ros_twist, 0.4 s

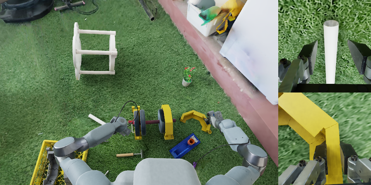R 524 -445 31, 45 18 -88, 37 -93 0, 17. L 405 269 66, 12 23 -97, -87 49 0, 45. Camera 63 58 1472, 43 2 -90, 3 -100 -1

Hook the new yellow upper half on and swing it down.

right_twist: {linear: {x: -0.018, y: 0.021, z: 0.148}, angular: {x: 0.04, y: 0.10, z: 0.31}}
right_gripper: {position: 0.000}
left_twist: {linear: {x: -0.065, y: -0.071, z: 0.119}, angular: {x: -0.54, y: 0.04, z: -0.51}}
left_gripper: {position: 0.080}
